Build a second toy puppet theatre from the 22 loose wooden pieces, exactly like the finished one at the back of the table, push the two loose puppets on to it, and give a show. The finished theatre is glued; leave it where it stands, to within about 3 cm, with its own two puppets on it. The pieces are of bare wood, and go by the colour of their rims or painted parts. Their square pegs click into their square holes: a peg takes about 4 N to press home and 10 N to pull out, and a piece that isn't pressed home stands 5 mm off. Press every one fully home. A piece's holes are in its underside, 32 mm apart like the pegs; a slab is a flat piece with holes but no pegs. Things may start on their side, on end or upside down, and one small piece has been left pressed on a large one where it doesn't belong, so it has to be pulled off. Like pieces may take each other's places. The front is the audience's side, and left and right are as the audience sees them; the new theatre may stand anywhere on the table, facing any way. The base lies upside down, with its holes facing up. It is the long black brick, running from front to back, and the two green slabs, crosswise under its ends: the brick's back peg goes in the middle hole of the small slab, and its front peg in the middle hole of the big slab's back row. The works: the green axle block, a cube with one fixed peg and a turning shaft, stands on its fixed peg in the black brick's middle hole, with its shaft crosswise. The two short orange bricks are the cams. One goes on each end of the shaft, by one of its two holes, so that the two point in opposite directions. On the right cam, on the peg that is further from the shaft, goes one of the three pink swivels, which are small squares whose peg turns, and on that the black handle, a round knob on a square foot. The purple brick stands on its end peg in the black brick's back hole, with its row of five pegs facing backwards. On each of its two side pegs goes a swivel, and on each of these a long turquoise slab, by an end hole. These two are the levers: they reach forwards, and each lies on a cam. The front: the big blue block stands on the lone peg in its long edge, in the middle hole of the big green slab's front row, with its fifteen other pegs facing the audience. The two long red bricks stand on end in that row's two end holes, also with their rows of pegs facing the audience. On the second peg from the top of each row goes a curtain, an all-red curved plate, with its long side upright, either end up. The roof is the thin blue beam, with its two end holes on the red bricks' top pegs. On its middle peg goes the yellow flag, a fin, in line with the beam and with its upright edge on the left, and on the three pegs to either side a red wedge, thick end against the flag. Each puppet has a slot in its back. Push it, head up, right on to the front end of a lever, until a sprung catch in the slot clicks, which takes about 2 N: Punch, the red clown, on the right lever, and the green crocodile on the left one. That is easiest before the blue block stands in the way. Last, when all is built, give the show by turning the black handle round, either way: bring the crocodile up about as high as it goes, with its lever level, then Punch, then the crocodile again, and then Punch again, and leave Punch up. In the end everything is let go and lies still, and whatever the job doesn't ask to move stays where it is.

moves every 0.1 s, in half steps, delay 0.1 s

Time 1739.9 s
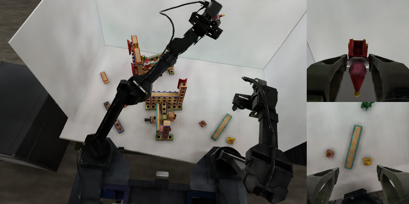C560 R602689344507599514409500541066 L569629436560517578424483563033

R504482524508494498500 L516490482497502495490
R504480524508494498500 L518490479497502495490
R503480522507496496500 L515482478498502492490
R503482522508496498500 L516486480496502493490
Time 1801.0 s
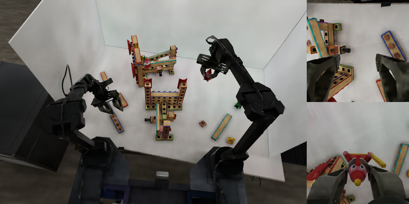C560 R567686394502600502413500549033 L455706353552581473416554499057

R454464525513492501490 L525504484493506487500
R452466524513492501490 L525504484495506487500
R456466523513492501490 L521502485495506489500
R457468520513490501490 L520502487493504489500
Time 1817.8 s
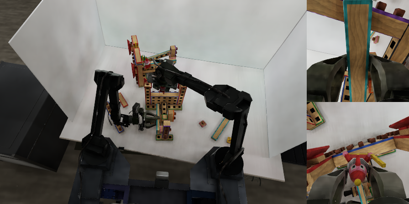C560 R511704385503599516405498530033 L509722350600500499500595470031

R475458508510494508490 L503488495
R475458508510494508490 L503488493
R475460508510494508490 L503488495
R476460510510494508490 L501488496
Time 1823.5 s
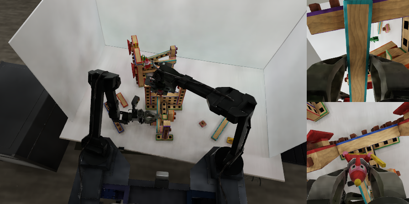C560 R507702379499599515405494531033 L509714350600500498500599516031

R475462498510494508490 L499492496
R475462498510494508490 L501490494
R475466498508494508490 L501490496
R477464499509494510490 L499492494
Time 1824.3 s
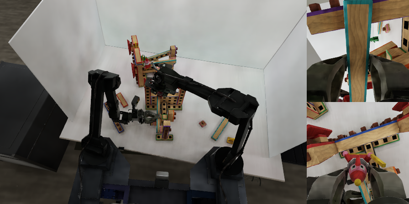C560 R507703377499599515405494531033 L509714350600500498500599516031

R500500500500500500490 L499492496
R500500500 L499492496
R497494503 L500490498
R491488504 L498492500
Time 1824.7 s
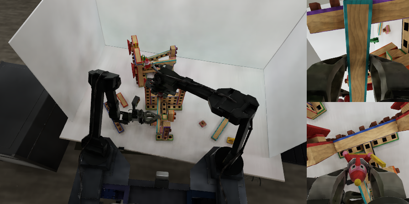C560 R508703376499599515405494532033 L509714350600500497500599516031

R489486507 L500490498
R487486507 L498492500
R486484509 L498492499
R486484511 L498490500
R484480512 L498492500
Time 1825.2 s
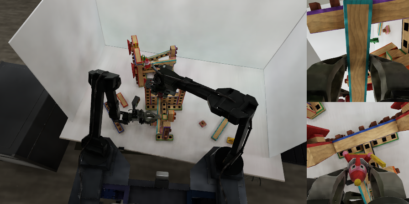C560 R508704376500599515405495532033 L509714350600500497500599516031

R484478512505496503490 L499490502
R486480509505496503490 L498490500
R479478509505496505490 L498492500
R473478506505494505490 L498492500
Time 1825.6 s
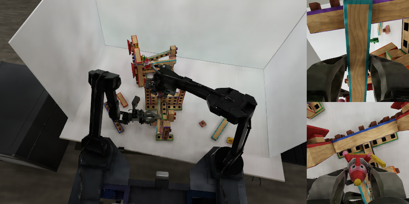C560 R508704376501599514405496532033 L509714350600500497500599516031

R471476507505494505490 L497492505
R471476507505494505490 L497490505
R468474505506492507490 L497490503
R466472504506492507490 L497490503
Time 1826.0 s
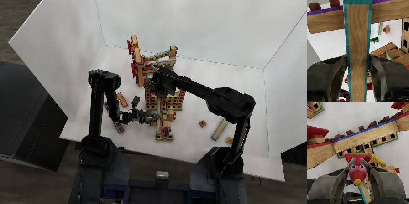C560 R507705376501599513405497533033 L509714350600500497500599516031

R462472505506492509490 L497490503
R460470503506490509490 L499490502
R464472502506488507490 L497490505499498496490
R465472500506484507490 L497490507
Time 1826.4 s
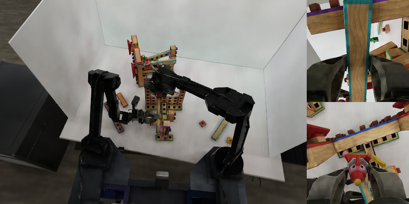C560 R507705376501599512405497532033 L509714350600500498500599516031

R464474496505482505490 L497490507501496496490
R466476496505482505490 L496490509
R468478493505480505490 L496490509
R466478494505476505490 L496488509
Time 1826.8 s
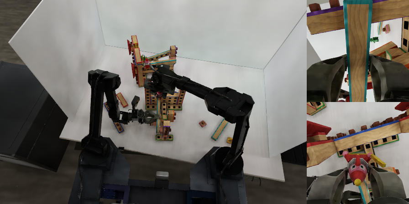C560 R507705376502599512404498527033 L509714350600500498500599516031

R468482493505476503490 L496490509
R470482493505476503490 L496490509
R471486490503476503490 L496490511
R471486492503476503490 L496490509
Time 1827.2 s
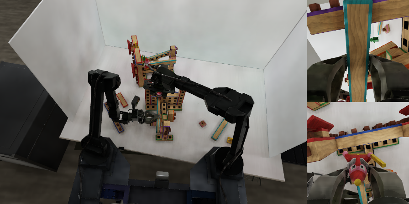C560 R506705376502599513402500518033 L509714350600500498500599516031

R474488494503478503490 L497490505
R472488494505482505490 L497492505
R474490496505484505490 L499490504
R477492497505484503490 L498492500500500498490
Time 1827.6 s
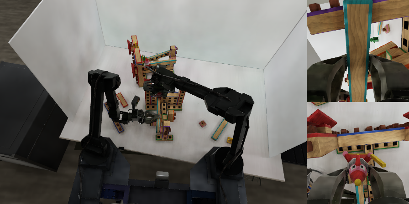C560 R506705376502599513400500510033 L509714350600500498500599516031

R477490499505486503490 L499490502
R478490503505486503490 L498490500
R474486494503486505490 L496490509501496496490
R472486484503486505490 L495488514503496495490
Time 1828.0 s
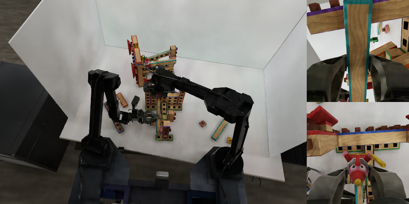C560 R506706376502599513400501506033 L509714350600501498500599516031

R470484478503486505490 L495488515503494495490
R467480475503484505490 L495488522505494495490
R466482469501484504490 L493486524505492495490
R465482465501484504490 L493486530505490495490
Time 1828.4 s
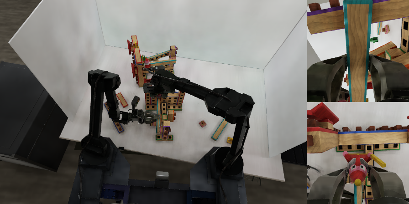C560 R506706374502599513400501503033 L509714350600501498500599515031

R466482467501486506490 L493486530505490495490
R463482464499486506490 L492484535507488494490
R462484460499486504490 L493484539507488494490
R461484458499486506490 L491484539507486494490
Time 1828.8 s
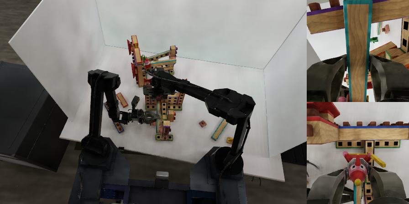C560 R506707372502599512400502501033 L509714350600501498500599515031

R462484460499486506490 L491484541507486494490
R462482462499490506490 L492484543507486494490
R460480462499494506490 L493484539507488494490
R463484464497496507490 L492484543507486494490
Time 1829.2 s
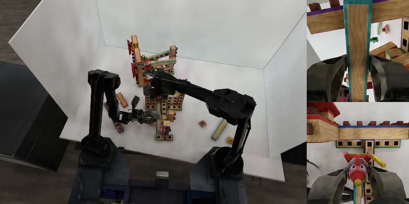C560 R506707372501599513400501501033 L509714350600501498500599515031

R463480465499496506490 L492486543507486494490
R461480464499496506490 L491484541507486494490
R465480465499498506490 L492484543507486494490
R462480468499492506490 L492484543507486494490
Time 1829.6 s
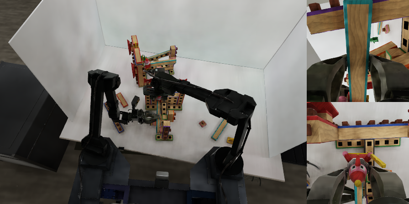C560 R506707372502599513400501504033 L509714350600500498500599516031

R461480466497488507490 L492486543505486495490
R461480464497486507490 L491484541505486495490
R459482466497484505490 L492484543505486495490
R463480472499486506490 L493484539505488495490
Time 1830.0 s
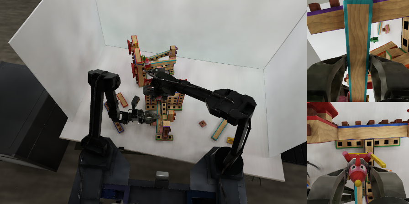C560 R506707372502599513400501504033 L509714350600500498500599516031

R465480475499488506490 L494484534505488495490
R466476479501492506490 L494486534505490495490
R469476481501492506490 L493486530505490495490
R470476484502492508490 L494488526503490495490
R471474488502494508490 L496488526503492495490
R473474492504494507490 L495488524503492495490
R474472494504496507490 L495488522503494495490
R474472496504496507490 L496488517503494495490
R477470499504496509490 L498488517503496495490
R478470503506496509490 L496488511
R479466507506498509490 L500490508501498496490
R478466509508498508490 L499490504
R483466514508500508490 L500490502
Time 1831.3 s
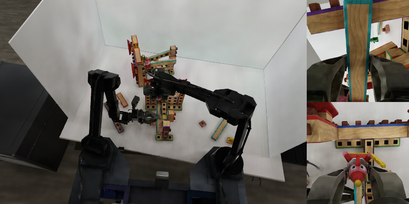C560 R506706372502599513400501504033 L509714350600500497500599516031

R478464513509498510490 L499490504501500496490
R480464513508498508490 L500490502
R480466511506498509490 L499490504
R480464511508496508490 L501490504
R480466511508496508490 L499490504
R480464511509498510490 L499490504
R480466513508498508490 L499490504
R480466511506496509490 L499492504
R482466512508496508490 L499490504
R480466513508496508490 L499490502
R478464511508496508490 L499492504
R479466509506496509490 L499490506
R480466513508498508490 L499490504
R478464513508496508490 L499490504
R478466511508496508490 L499490504
R480466513508496508490 L499490504
R480466511506496509490 L499490504
R478464513508496508490 L500490502
R480466511508496508490 L501492504
R478466511508496508490 L499490504
R480466513508496508490 L499490506
R480466511508496508490 L499490506
R480466513508496508490 L500490502
R478466511508496508490 L499490504
R480466511508496508490 L499490504
R478466511506496509490 L499490504
R478464513508496508490 L501490504501500496525
R478464511508496508490 L499490504501498496525
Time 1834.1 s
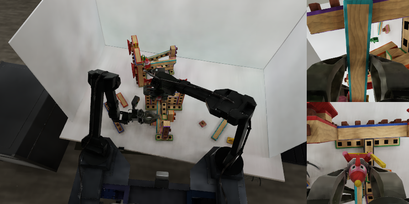C560 R506706372502599513400501505033 L509714350600500497500599516033

R480466511508496508490 L500492502501500498521
R478466511509496510490 L500496502
R480464511508496508490 L499494504
R480466511508496508490 L501494504
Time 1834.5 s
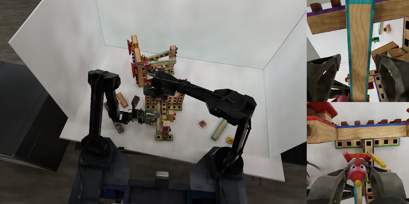C560 R506706372502599513400501505033 L509714350600500497501599516055

R480466511508496508490 L499494504
R480466511508496508490 L499494504
R480466513508496508490 L501494504
R480466511508496508490 L486494503
R480466511508496508490 L476494504
R482466510508496508490 L466494504
R478464511508496508490 L465492500
R480466511508496508490 L462484503499508504500
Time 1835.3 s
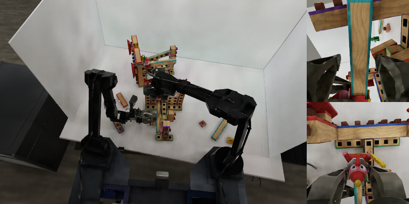C560 R506706372502599513400501505033 L505713351600499497501599517055

R480466511506496509490 L458476512498516511500
R480466511508496508490 L460476515500516516500
R480468511508496508490 L465482518505514519500
R478466511508496508490 L469486516505514519500
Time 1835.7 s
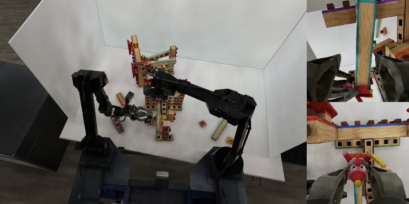C560 R506706372502599513400501505033 L499710352599506489495599514055

R480466513508496508490 L476490514504510518500
R480466511508496508490 L475492516504506518500
R478464511508496508490 L474494519505504519500
R480466511508496508490 L469494524507502521500
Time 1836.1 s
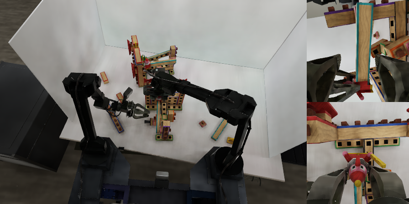C560 R506706372502599513400501505033 L494709353597518482485598515055

R480466511508496508490 L469494524507502521500
R480468511508496508490 L478494520505502513500
R478466511508496508490 L479494523505498513500
R480466511508496508490 L474496522504498516500
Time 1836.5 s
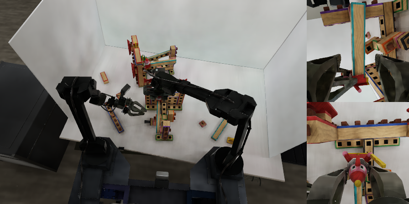C560 R506706372502599513400501505033 L490709355594529481474595518055

R480466513508496508490 L469496528506496519500
R479468509506496509490 L469494528506496519500
R480466511508496508490 L473494525506496517500
R478464511508496508490 L474494529508494517500
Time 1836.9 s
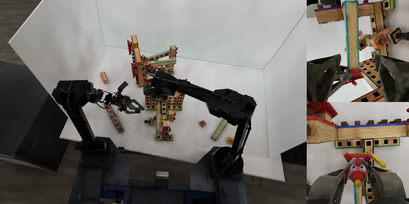C560 R506706372502599513400501505033 L485709357590539482464591519055

R478466511508496508490 L472494529508494517500
R480466511508496508490 L468492530508492517500
R478466511508496508490 L468492530506492517500
R480466511508496508490 L470492530506492517500
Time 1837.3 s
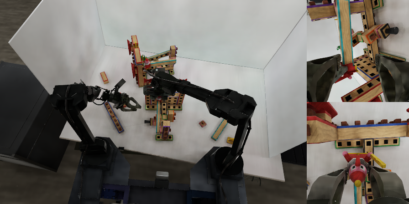C560 R506706372502599513400501505033 L480708360586549486454586520055

R478464511508496508490 L470492530508492517500
R478466511506496509490 L468492530508490515500
R480466511508496508490 L468490530508490515500
R478464511508496508490 L466490531508490515500
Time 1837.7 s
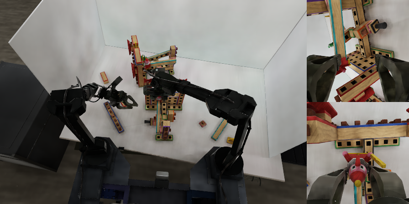C560 R506706372502599513400501505033 L475708363581558490445581521055

R480466511508496508490 L468488532508490517500
R478464511509496510490 L477490526507492511500
R478466511508496508490 L477488524507492511500
R480466511508496508490 L474488529507490511500
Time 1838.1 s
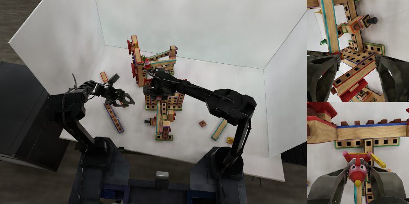C560 R506706372502599513400501505033 L471707366576564495438576521055

R480466511508496508490 L468486530507488513500
R480466511508496508490 L466486532508488515500
R478466511508496508490 L466484531508488515500
R480468511508496508490 L475488526507490511500
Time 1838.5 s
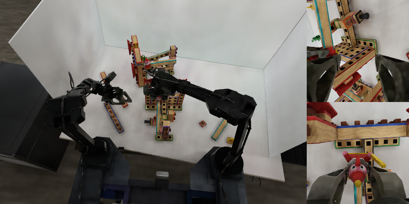C560 R506706372502599513400501505033 L466706368571570500431570519055

R480466511508496508490 L475486524509490510500
R478466511508496508490 L471484527509488510500
R478466511508496508490 L466482531509486512500
R480466511508496508490 L466480531509486512500
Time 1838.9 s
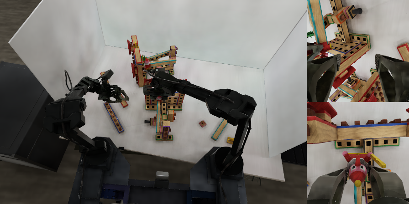C560 R506706372502599513400501505033 L462705371566575506426564518055

R480464513509496510490 L466480529509486512500
R478466511509496510490 L473482527508488508500
R480468511508496508490 L473482525506490509500
R479466509508496508490 L469480526507488511500
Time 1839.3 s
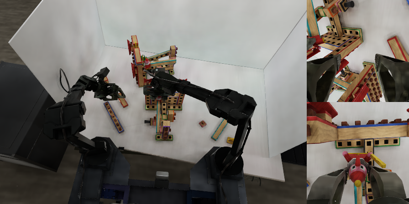C560 R506706372502599513400501505033 L457703373561579512421559515055

R478466509508496508490 L468476528509486512500
R480468511508496508490 L466476529511486512500
R480466513508496508490 L465476527511486512500
R480466511508496508490 L469478524509488510500
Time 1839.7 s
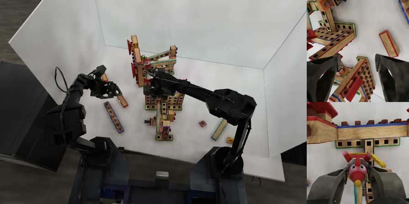C560 R506706372502599513400501505033 L453700375554582518416553512055

R480466511508496508490 L451466528510482518500
R480466513508496508490 L431454530514472524500
R480466511508496508490 L417442523516468531500
R482466510508496508490 L413440514514468534500
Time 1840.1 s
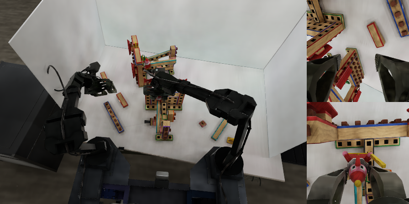C560 R506706372502599513400501505033 L444696377542587528409542504055

R480464511508496508490 L434454501507478529500
R480466511508496508490 L455470494499486521500
R479468509508496508490 L468480487493492516500
R480466511508496508490 L474482486493492516500
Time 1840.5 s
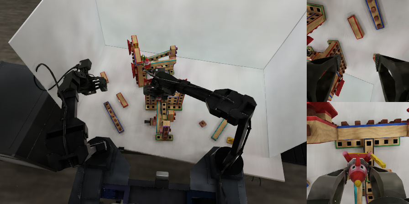C560 R506706372502599513400501505033 L434690375524592532404527493055

R482466510508496508490 L477482489495494514500
R480466511508496508490 L480484492495494514500
R482466510508496508490 L480486494494494512500
R480466511508496508490 L485486495496494511500
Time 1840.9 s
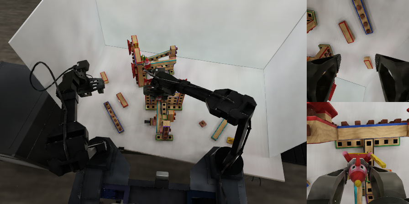C560 R506706372502599513400501505033 L430689371515595528403519488055

R480464511508496508490 L485486495498496509500
R480466513508496508490 L485486499498496509500
R480466511508496508490 L487486499497494507500
R480466513508496508490 L488488501497494507500
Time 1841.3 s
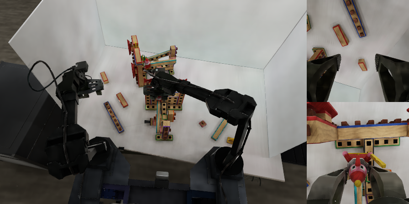C560 R506706372502599513400501505033 L427688368509597524402513485055

R480466511508496508490 L490488502499496506500
R480466511508496508490 L491486504499498506500
R480466511508496508490 L493488506
R480466511508496508490 L494488508501496504500
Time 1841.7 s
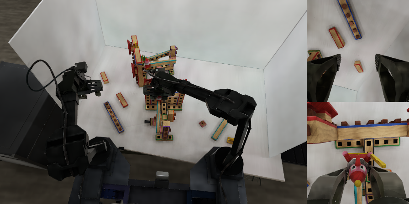C560 R506706372502599513400501505033 L426688366506597522402509483055

R480466511508496508490 L493488506501496504500
R480466513508496508490 L491488506501496506500
R480466513508496508490 L491486506501496506500
R480466511508496508490 L493488506501496504500
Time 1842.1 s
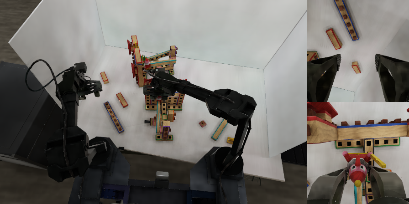C560 R506706372502599513400501505033 L425688365503598521402507482055

R480466511508496508490 L491486506501496504500
R479466509508496508490 L489486505501496506500
R482466510508496508490 L489488505501494506500
R480466511508496508490 L489488507501494506500
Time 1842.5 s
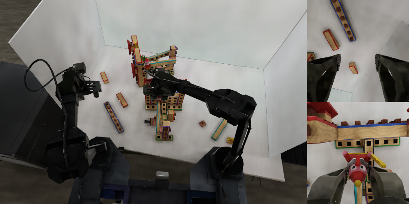C560 R506706372502599513400501505033 L423687363500598520402504480055

R480466511508496508490 L494488508
R480464511508496508490 L498490509
R478462511508496508490 L497490513
R482466512508496508490 L499490513
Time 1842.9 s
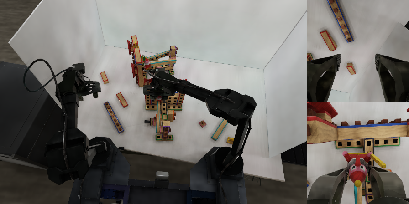C560 R506706372502599513400501505033 L422687363498598519402502479055

R480466513508496508490 L498492511
R478466511508496508490 L497490513
R480466511508496508490 L497490515
R480468511508496508490 L497490515
R480466511508496508490 L497490513
R482468510508496508490 L497488513
R478466511508496508490 L497490513
R480466511508496508490 L499492513
R480466513508496508490 L499490515
R480466513508496508490 L497492513
R480466511508496508490 L497490513
R482468510508496508490 L499490515
R480466513508496508490 L497490513
R480466513508496508490 L499490513
R480466511508496508490 L499490513
R480466511508496508490 L497490513
R480466513508496508490 L497490513
R480466511508496508490 L497490513
R480466511508496508490 L499490513
R480466513508496508490 L499490515
R480466511508496508490 L499492513
R480466511508496508490 L499492513
R481482515498496509490 L499492513
R479496515490496509490 L499492515
R481502515485496508490 L497490515
R476500514487496507490 L499492513
R477496516490496509490 L499492513
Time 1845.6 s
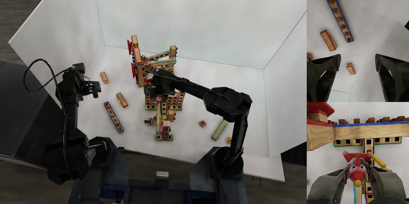C560 R507710372501600504400501505033 L422687363498598519402502479055

R476494512492496508490 L497490513
R476492514494496508490 L499490515
R476488512496496509490 L499490515
R476484514498496509490 L499490513
